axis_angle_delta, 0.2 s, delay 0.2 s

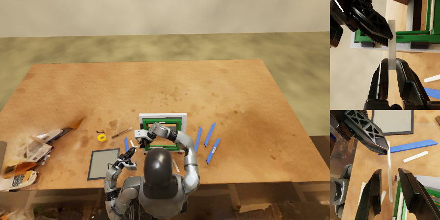R 225 130 181, -29 60 -74, 96 18 -23, 24. L 204 172 173, 83 -53 -17, -24 -7 -97, 11. Camera -81 -14 1034, 55 0 -84, 0 -100 0

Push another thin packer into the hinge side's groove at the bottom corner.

right position: -0.1 -0.1 0.0; rotation: 0.20 0.80 -0.56 0.7; gripper: 0.0
left rotation: 0.63 0.52 0.57 0.1; gripper: 0.0
